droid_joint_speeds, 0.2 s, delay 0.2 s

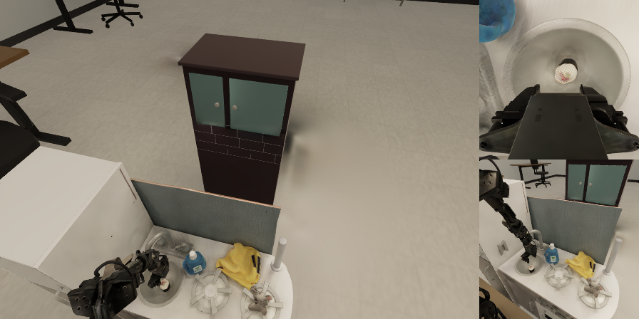R joints 34 42 16 1 31 121, 284 183 41, 2 -1 -100, -100 -4 -2, 39. Camera 126 -159 902, 63 25 -73, 36 -93 0

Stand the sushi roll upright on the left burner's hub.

[0.01, 0.14, 0.00, 0.00, -0.13, 0.01, 0.22]
